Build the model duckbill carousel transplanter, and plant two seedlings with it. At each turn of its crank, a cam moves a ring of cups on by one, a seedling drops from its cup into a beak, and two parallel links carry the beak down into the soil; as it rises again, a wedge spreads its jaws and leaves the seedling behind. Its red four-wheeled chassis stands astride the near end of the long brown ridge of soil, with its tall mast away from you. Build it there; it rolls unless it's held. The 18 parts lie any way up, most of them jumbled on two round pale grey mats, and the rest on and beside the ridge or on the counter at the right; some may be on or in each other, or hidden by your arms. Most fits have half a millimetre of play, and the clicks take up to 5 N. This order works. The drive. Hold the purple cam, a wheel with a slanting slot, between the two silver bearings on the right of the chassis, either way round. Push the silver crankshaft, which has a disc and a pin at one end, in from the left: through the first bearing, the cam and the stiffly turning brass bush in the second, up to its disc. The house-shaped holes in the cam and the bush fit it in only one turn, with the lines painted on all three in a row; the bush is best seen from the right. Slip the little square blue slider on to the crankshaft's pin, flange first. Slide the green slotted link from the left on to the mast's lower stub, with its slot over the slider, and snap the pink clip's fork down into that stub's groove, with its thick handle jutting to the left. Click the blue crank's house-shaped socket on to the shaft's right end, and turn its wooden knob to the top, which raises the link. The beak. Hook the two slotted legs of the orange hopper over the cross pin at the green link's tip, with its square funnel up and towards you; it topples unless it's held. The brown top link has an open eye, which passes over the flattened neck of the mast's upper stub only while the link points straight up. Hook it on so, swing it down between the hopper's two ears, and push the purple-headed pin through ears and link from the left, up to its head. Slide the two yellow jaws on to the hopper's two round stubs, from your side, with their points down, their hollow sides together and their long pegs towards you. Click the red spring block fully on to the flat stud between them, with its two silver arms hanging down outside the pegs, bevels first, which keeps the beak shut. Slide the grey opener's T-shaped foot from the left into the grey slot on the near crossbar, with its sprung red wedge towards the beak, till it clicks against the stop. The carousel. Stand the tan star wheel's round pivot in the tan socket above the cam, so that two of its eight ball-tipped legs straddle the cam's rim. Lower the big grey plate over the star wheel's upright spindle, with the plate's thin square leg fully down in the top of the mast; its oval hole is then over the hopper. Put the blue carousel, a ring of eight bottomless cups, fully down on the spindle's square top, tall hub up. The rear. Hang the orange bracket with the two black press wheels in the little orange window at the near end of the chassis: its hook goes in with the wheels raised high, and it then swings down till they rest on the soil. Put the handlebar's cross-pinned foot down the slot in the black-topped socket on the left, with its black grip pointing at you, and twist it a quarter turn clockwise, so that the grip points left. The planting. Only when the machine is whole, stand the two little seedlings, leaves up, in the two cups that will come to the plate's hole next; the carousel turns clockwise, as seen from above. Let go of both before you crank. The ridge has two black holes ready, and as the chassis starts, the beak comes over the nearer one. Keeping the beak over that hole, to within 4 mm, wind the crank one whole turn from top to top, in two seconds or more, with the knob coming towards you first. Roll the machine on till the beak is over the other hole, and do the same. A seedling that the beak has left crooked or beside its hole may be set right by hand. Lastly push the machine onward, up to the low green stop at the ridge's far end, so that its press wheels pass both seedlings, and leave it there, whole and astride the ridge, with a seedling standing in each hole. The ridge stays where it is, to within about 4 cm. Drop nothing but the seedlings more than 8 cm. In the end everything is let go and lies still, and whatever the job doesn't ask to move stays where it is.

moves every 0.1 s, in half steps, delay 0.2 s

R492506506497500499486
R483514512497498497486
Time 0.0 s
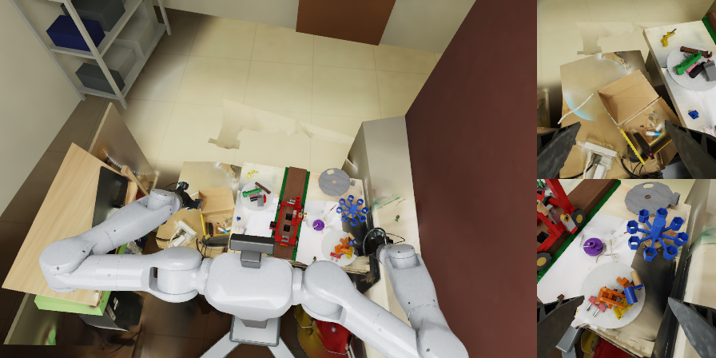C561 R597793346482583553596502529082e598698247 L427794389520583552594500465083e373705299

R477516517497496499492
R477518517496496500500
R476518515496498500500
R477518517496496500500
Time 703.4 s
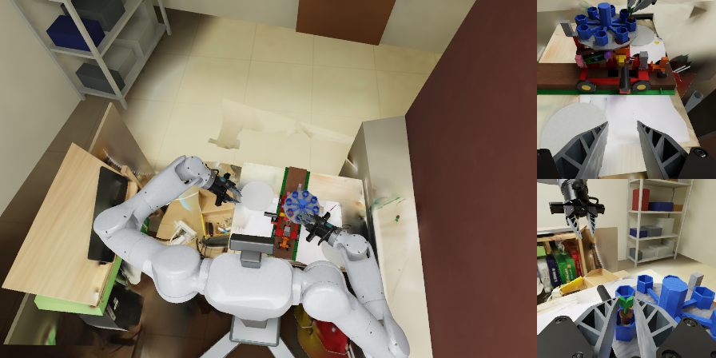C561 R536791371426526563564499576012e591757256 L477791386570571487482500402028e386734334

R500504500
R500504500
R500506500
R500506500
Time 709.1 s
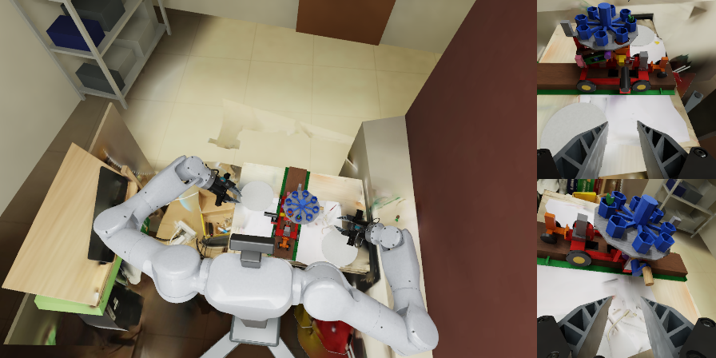C561 R574799367438562548529462588028e605739262 L477791386570571487482500402028e386734334

R529504502502492484500
R522504501501494488500
R521502502501494488500
R527506501502492484500
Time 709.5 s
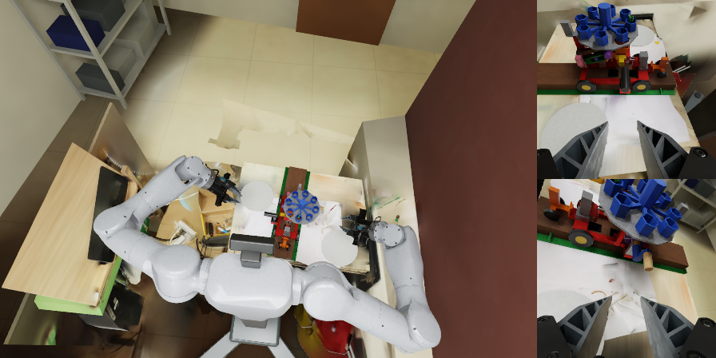C561 R580800367442567546521458588028e606737264 L477791386570571487482500402028e386734334

R528504505502492484500
R528504505502494484500
R521502504503494488500
R521502504504494489500
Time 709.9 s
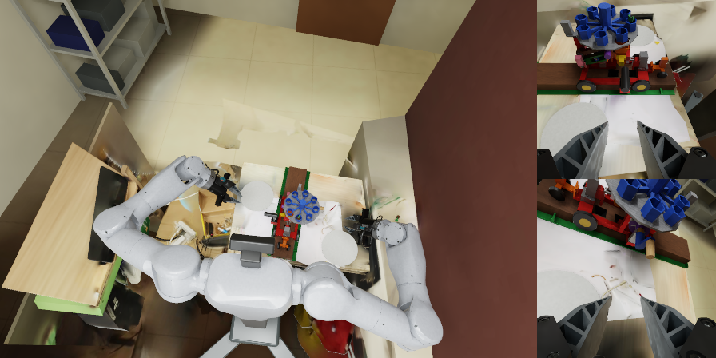C561 R585802368448573544512455589028e607735265 L477791386570571487482500402028e386734334

R528504503502494486500
R530504504502492484500
R528502505502492484500
R521502504501496488500
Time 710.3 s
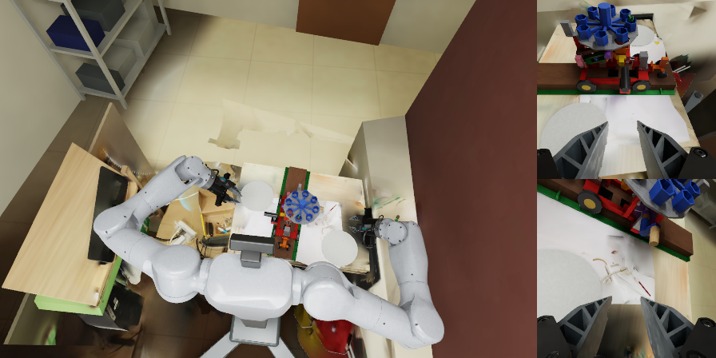C561 R590803368453577543504453588028e607734266 L477791386570571487482500402028e386734334

R520500504504494489500
R526504504502492486500
R531504506502494484500
R529502507503494483500
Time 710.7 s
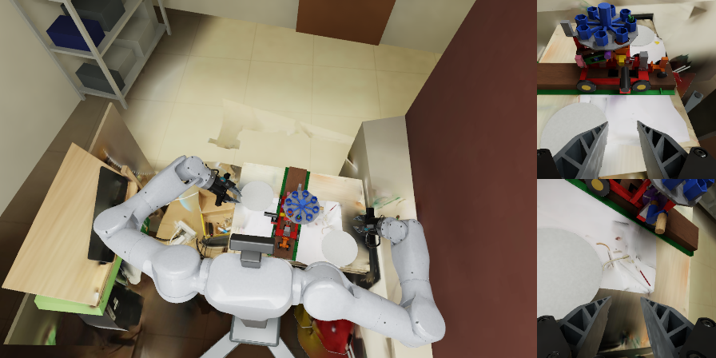C561 R595804368458580542495451587028e608733268 L477791386570571487482500402028e386734334

R520502504501494488500
R520500504502494490500e505488506
R526504504502492486500
R529506500502492484500
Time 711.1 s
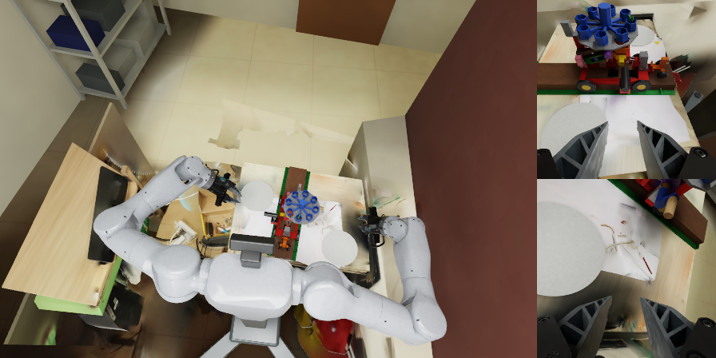C561 R600805369464583542486451586028e609732269 L477791386570571487482500402028e386734334

R529506502502494484500
R521504502501496488500
R521504502501494488500
R525504502502492486500
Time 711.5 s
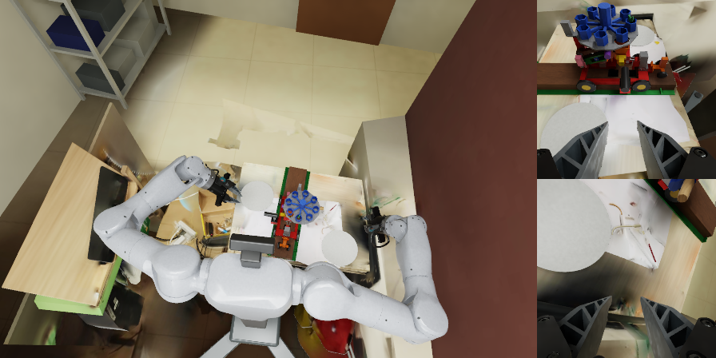C561 R606806370472586542477451584028e609731270 L477791386570571487482500402028e386734334

R528504503502492486500
R528504503502494486500
R521504502501496488500
R519504503501494488500
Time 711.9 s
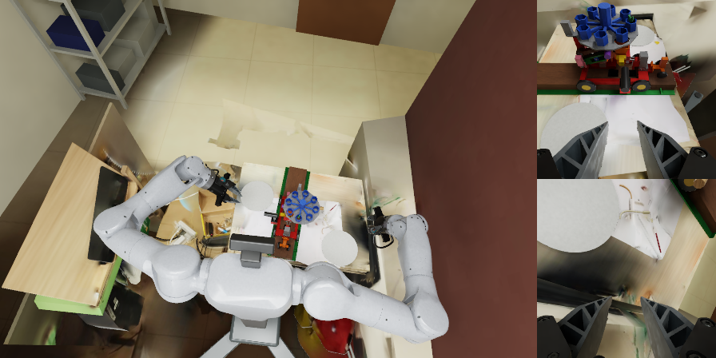C561 R611807370478588543468452582028e609730270 L477791386570571487482500402028e386734334

R525506502502492486500
R529508500502492484500
R527508501500494485500
R518506501500496489500
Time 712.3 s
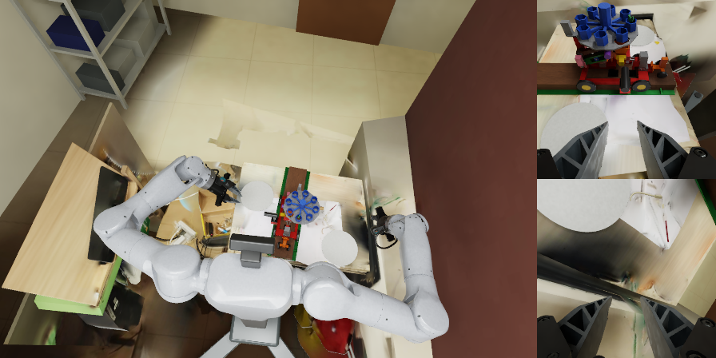C561 R617807371485589543460455579028e609730270 L477791386570571487482500402028e386734334

R521504502501494488500
R527506501502494486500
R527508501502492486500
R527508501502492486500
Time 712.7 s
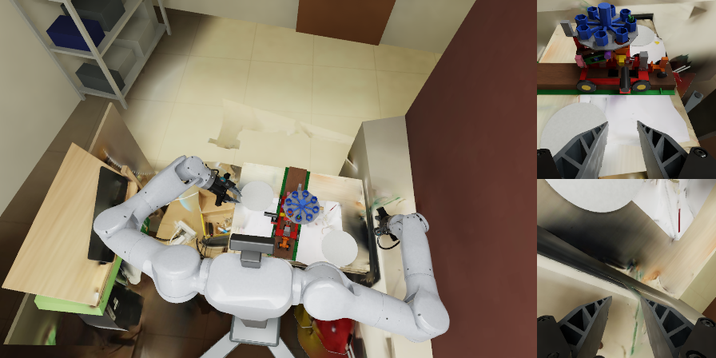C561 R622808372492589544452458577028e610730271 L477791386570571487482500402028e386734334

R520506500500496489500
R520506500500496489500
R527506501502494484500
R529508500502494484500
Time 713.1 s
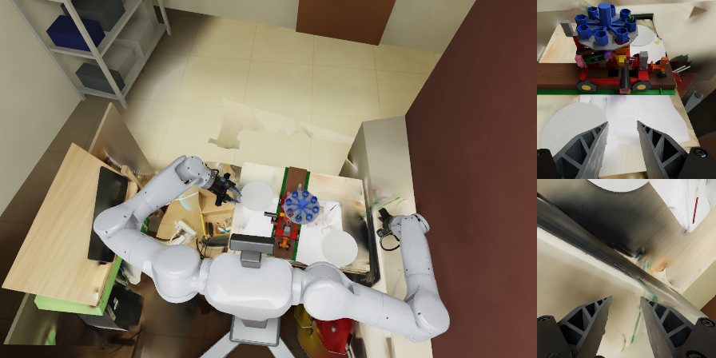C561 R627810372498589545445461574028e610729271 L477791386570571487482500402028e386734334

R527508501502492486500
R521506502500494489500
R520506500500496489500
R523504503501494488500
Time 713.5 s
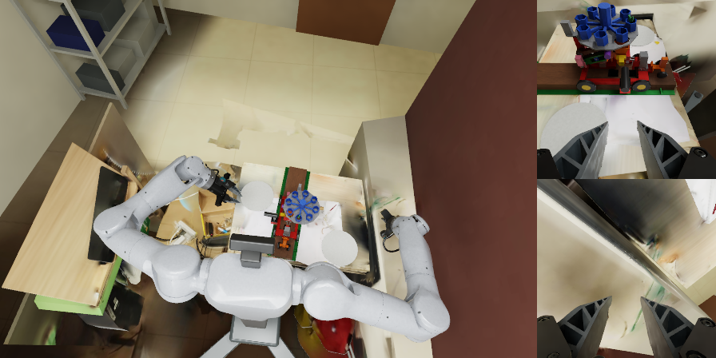C561 R632811373506588547437467570028e610729271 L477791386570571487482500402028e386734334

R522506499501496488500
R520504500501496488500
R516504502500496491500
R515506500500496491500
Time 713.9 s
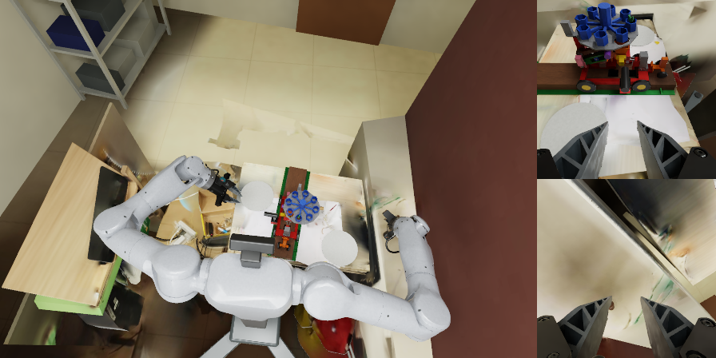C561 R637811373511587548432471568028e610728272 L477791386570571487482500402028e386734334

R513504501501496493500
R511504500500498496500
R513504499499498494500
R512502501501498493500
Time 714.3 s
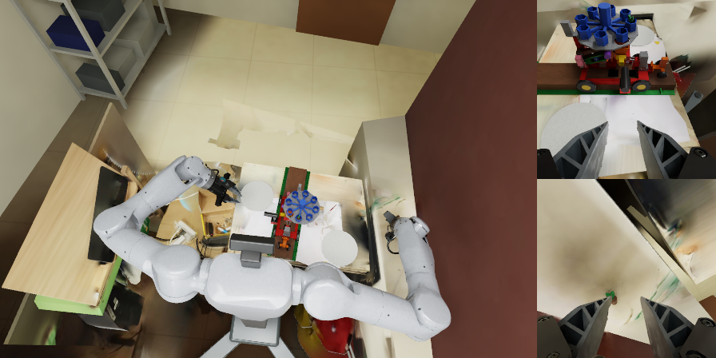C561 R639812373514586549429474565028e610728272 L477791386570571487482500402028e386734334

R509504500501498493500
R509504500499498494500e502488505
R506504499e503488507
R507500501500498496500
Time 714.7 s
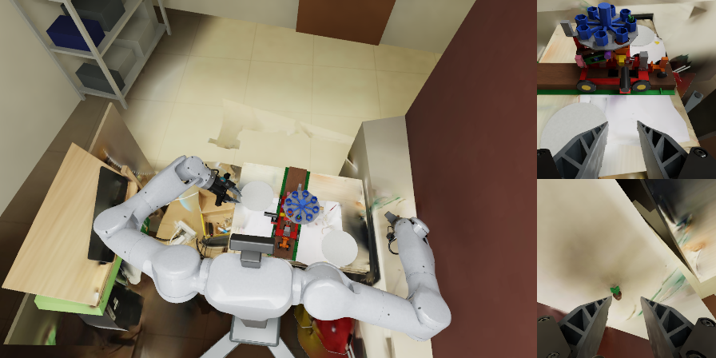C561 R642812373518585550427477564028e610727273 L477791386570571487482500402028e386734334

R507500501
R507500501501498497500
R507500501500498496500
R507502501
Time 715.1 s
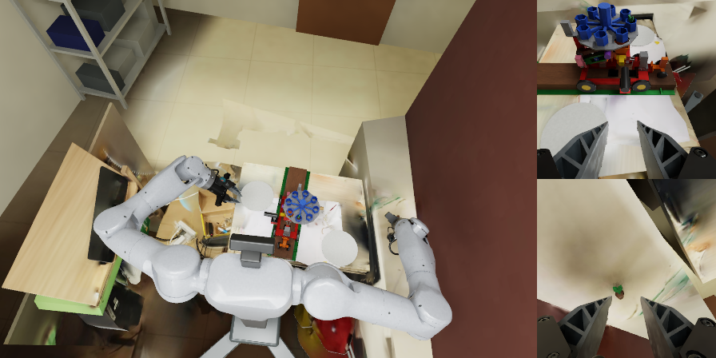C561 R643813374519584551425479563028e611726273 L477791386570571487482500402028e386734334

R504502500500498496500
R506502499
R504502500501498497500
R506502499
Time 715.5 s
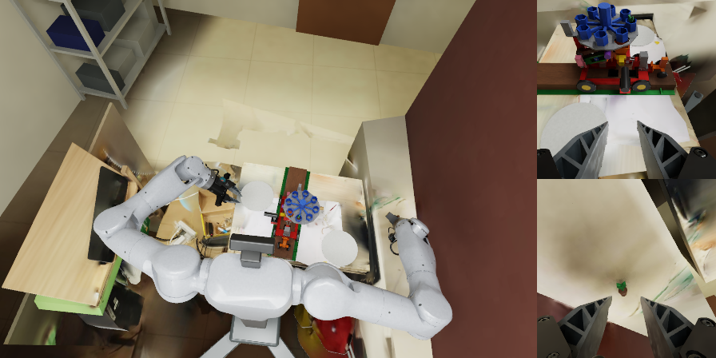C561 R644813374521584551424481562028e611726274 L477791386570571487482500402028e386734334

R506502499500500496500
R507502501
R504502500499498498500
hold
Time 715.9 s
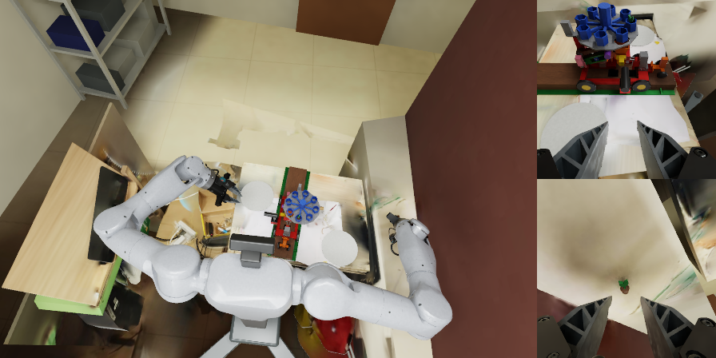C561 R646813374522583552423482562028e611726274 L477791386570571487482500402028e386734334

hold
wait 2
R502508504499496492500
R503516507498492486500
R501520508495492485500
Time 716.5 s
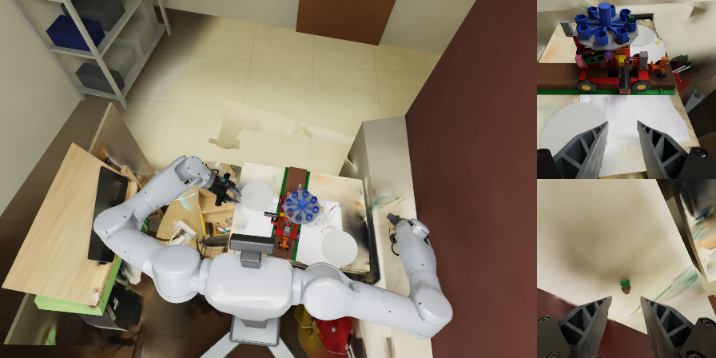C561 R646813374523582552423483561028e611725275 L477791386570571487482500402028e386734334

R501516508495492485500
R503514507495492485500
R502514505496492486500
R502510504497496493500
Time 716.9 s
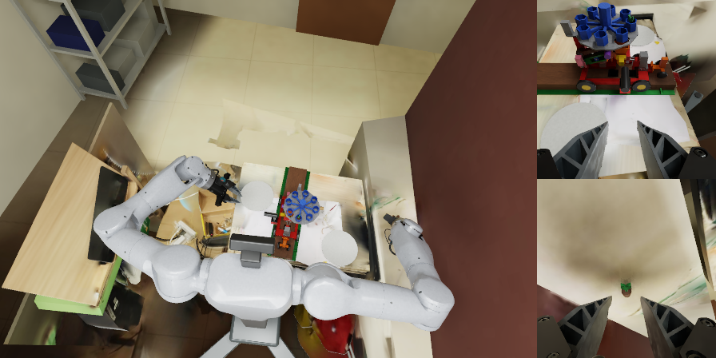C561 R647817376529581552418493557028e612721280 L477791386570571487482500402028e386734334

R502508504
R502508505499498498500
R504510505
R503510503
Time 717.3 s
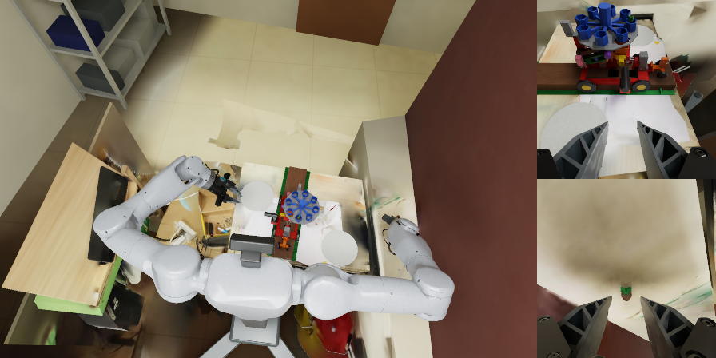C561 R647818377531580551417497555028e613717286 L477791386570571487482500402028e386734334

R503508503498498496500
R503508503
R503508503
R503506503
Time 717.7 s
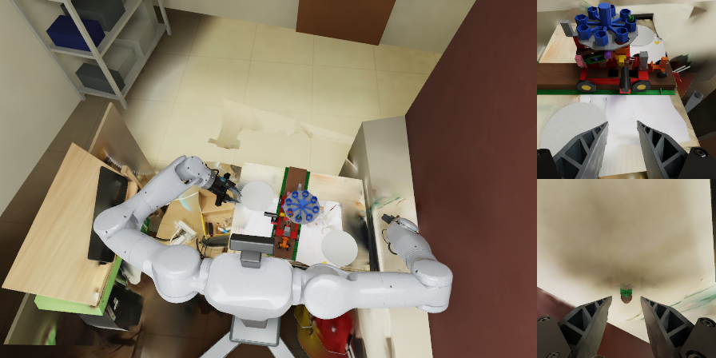C561 R648820378532580551416499554028e613714291 L477791386570571487482500402028e386734334

R502504504
R502504504
R502502504
R502502504
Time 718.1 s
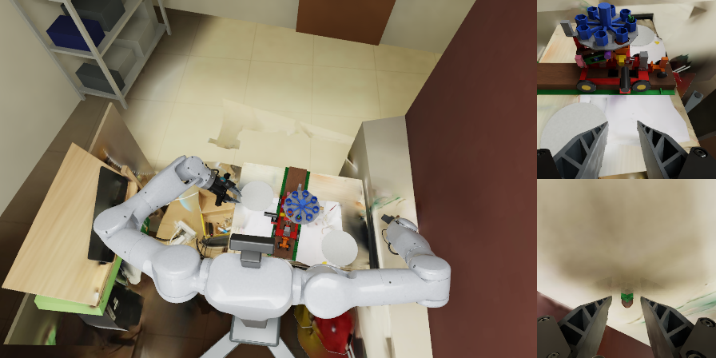C561 R648821378532580551416499554028e612714294 L477791386570571487482500402028e386734334

R501502506
R502504505
R502504505
R502504504
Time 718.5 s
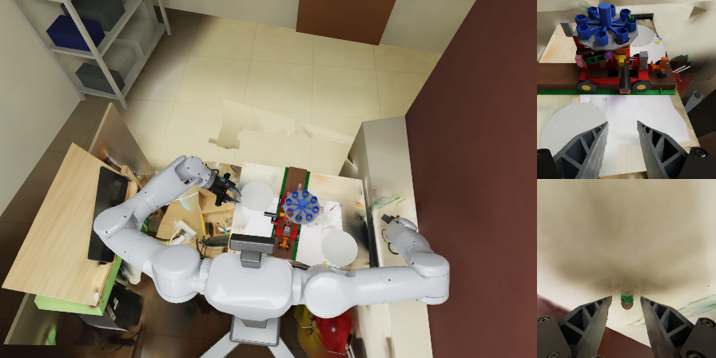C561 R649822378532580551416499554028e612713295 L477791386570571487482500402028e386734334

R502504504
R502502505
R502502505
hold
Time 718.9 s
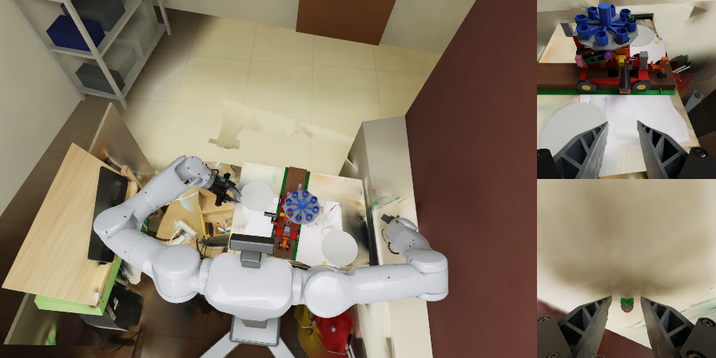C561 R649823379532580551416499554028e612713297 L477791386570571487482500402028e386734334

hold
R501498502501500497495
R501498502501500497495
R498500501500500500494
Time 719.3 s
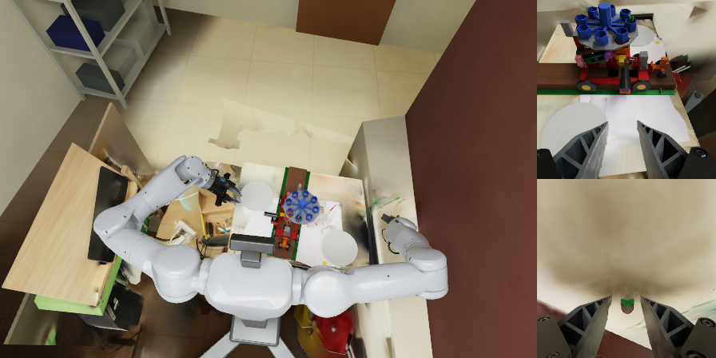C561 R649824379532580551416499554028e612713298 L477791386570571487482500402028e386734334

R498500501500500500494
R500500500500500500494
R500500500500500500494
R500500500500500500494
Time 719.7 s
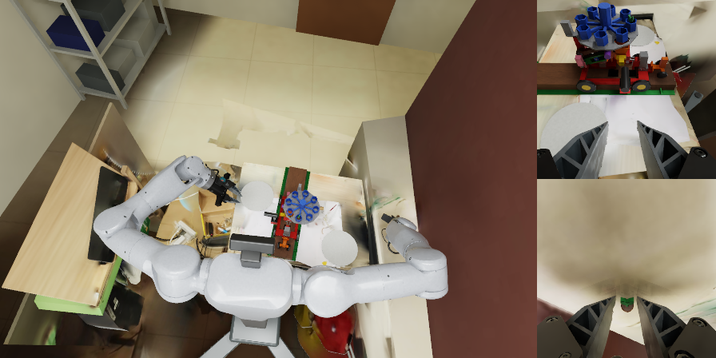C561 R649823379533580551416500554019e612713298 L477791386570571487482500402028e386734334

R500500500500500500494
R500500500500500500495
R500500500500500500495
R500500500500500500495
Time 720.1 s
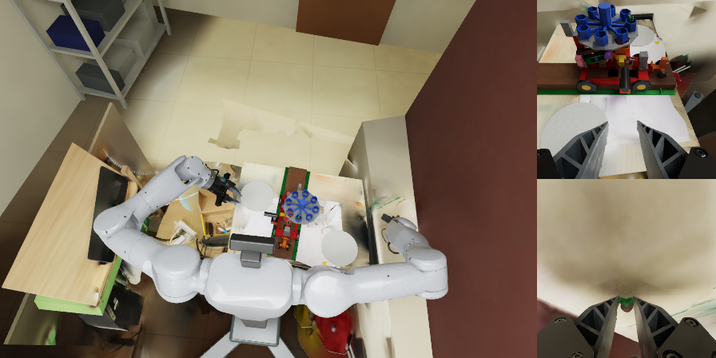C561 R649823379533580551416500554012e612713298 L477791386570571487482500402028e386734334

R500500500500500500495
R500500500500500500507
hold
hold
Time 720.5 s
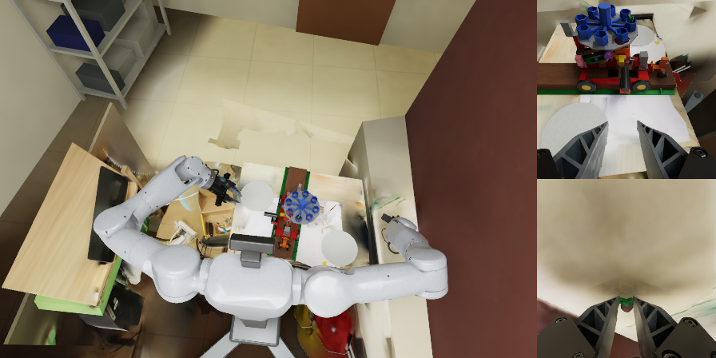C561 R649823379533580551416500554012e612713298 L477791386570571487482500402028e386734334

hold
R497472499
R496444500499502503500
R486452504501508508500
R477472508503510512500
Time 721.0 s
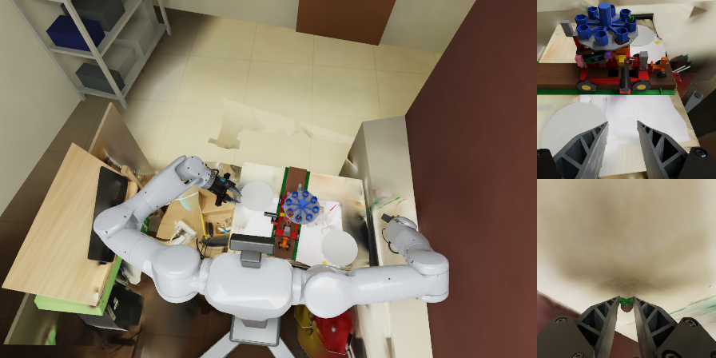C561 R649820379532581549415501553012e612713295 L477791386570571487482500402028e386734334

R470486500499508512500
R471486500499508512500
R470486502497508512500
R477488502498506510500
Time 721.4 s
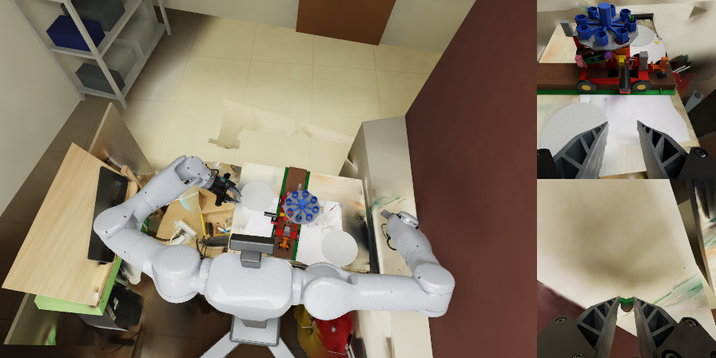C561 R644815379530583547419496558012e613715287 L477791386570571487482500402028e386734334

R477488502498506510500
R473490499496508511500
R472488502496506511500
R471488500496506511500
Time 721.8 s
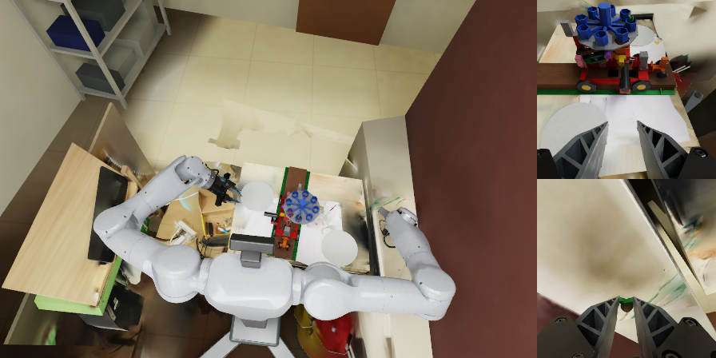C561 R639813378526587543422492563012e613717286 L477791386570571487482500402028e386734334

R471490500496508511500
R476492500498506510500
R478490501497506508500
R474490501496508511500
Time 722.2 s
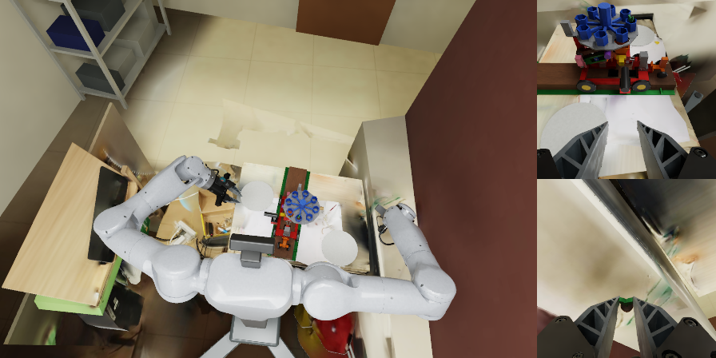C561 R634812378521590538427488567012e613716285 L477791386570571487482500402028e386734334

R471488500496506511500
R472488502496506511500
R470490500497508512500
R478490501497504508500
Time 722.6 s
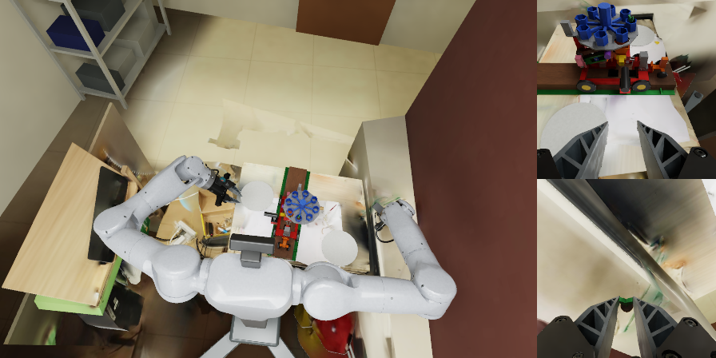C561 R628810377516593534431485571012e613716286 L477791386570571487482500402028e386734334

R478490501497504508500
R473490499495506509500
R471488500496506511500
R472488502498508510500
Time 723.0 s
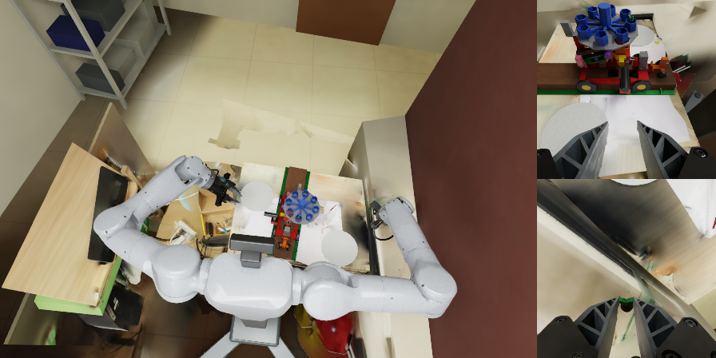C561 R623809376511595531436483575012e613715287 L477791386570571487482500402028e386734334

R474488501496508511500
R478490501497506508500
R479488503497504508500
R474490501496506511500
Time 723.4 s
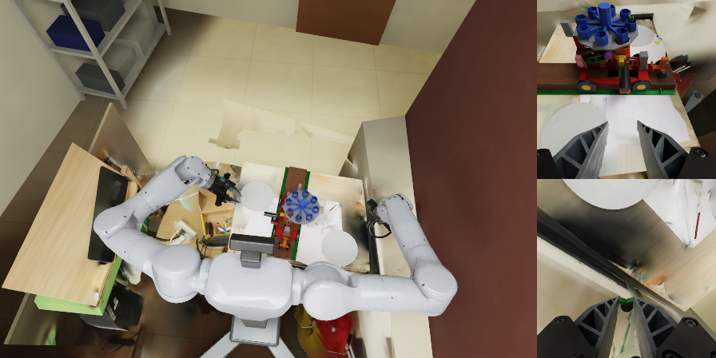C561 R617807376505596528442480579012e613714288 L477791386570571487482500402028e386734334

R474488501495508509500
R473488499495508509500
R471488500496506511500
R478490501497506508500
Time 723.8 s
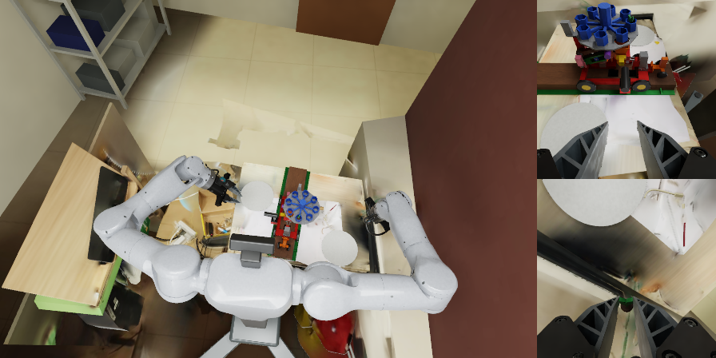C561 R612805376499597524447479582012e613713289 L477791386570571487482500402028e386734334

R480492500497506508500
R476490500498506510500
R474490501496508511500
R471488500496508511500
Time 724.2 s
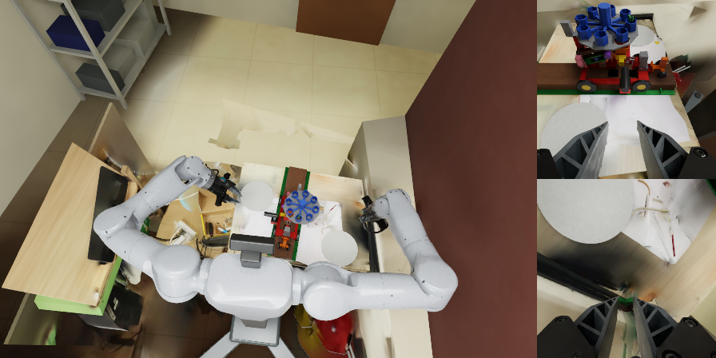C561 R607803375493597522453478585012e613712290 L477791386570571487482500402028e386734334

R475490498495506509500
R478492499497506508500
R480492500497506508500
R475492498495506509500
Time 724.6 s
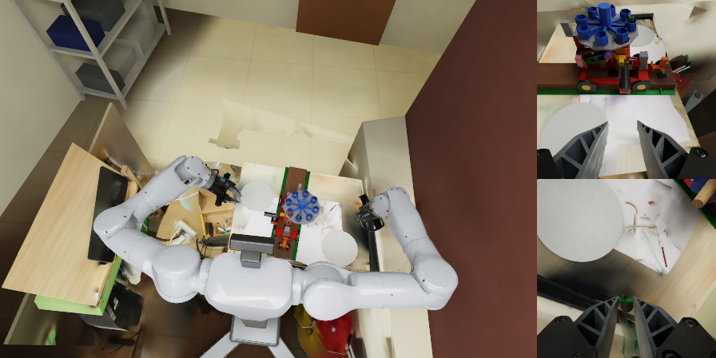C561 R601801375487597519459477588012e613711291 L477791386570571487482500402028e386734334

R473490499495508509500
R472490497494508511500
R472492497494506511500
R481494497496506506500
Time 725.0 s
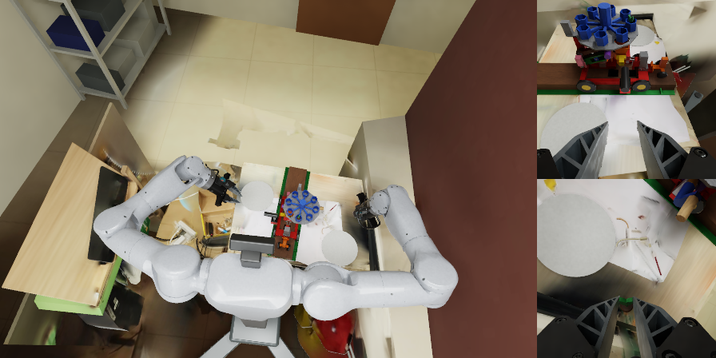C561 R597800375482597518465477591012e612710292 L477791386570571487482500402028e386734334

R481494497496506506500
R472492497496506511500
R472490497496508511500
R472492497494508511500
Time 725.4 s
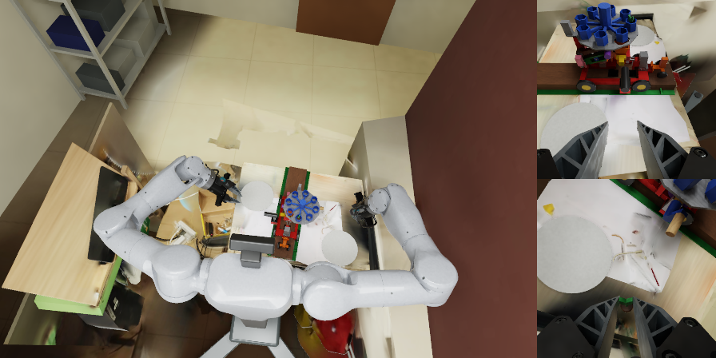C561 R591798374475596515472478593012e612709293 L477791386570571487482500402028e386734334

R472492497494506511500e497488508
R481494497496506506500
R482492499496506506500
R473490499496506511500
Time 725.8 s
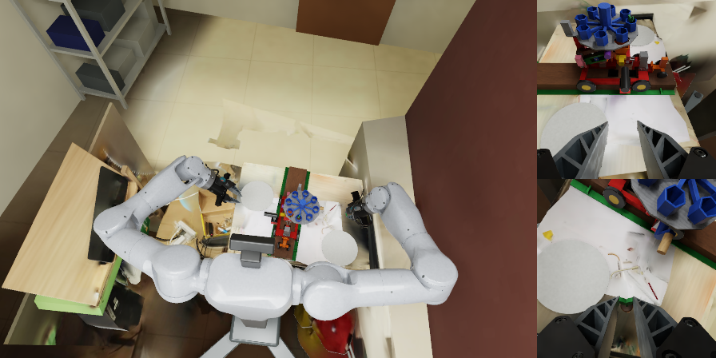C561 R585796374468594513478479595012e612708294 L477791386570571487482500402028e386734334

R474492496496508511500
R472492495494508511500
R472492495494508511500
R479494496494506507500
